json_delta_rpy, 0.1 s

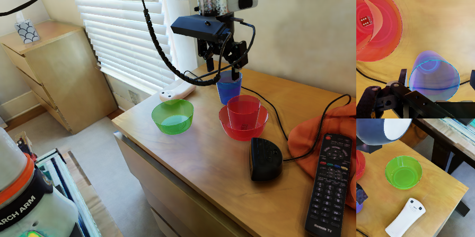R 541 32 100, 1 -1 -100, -6 100 -1, 86. Camera 124 -399 431, 39 69 -61, 78 -60 -17

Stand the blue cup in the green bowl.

{"arm": {"position": {"x": 3.2, "y": -0.2, "z": 0.0}}}
